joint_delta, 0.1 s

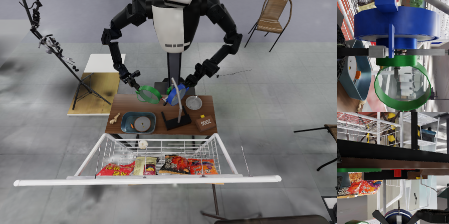R joints 19 -54 33 -71 67 -17 -66, 264 -287 18, 73 68 0, 0 1 100, 18. L joints -1 48 -49 -111 30 -17 2, 391 22 169, 68 -73 -5, -73 -68 0, 11. Camera 955 -73 953, -46 1 -89, 3 100 0

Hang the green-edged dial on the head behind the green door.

R570522472431453585537499 L500500500500500500500489
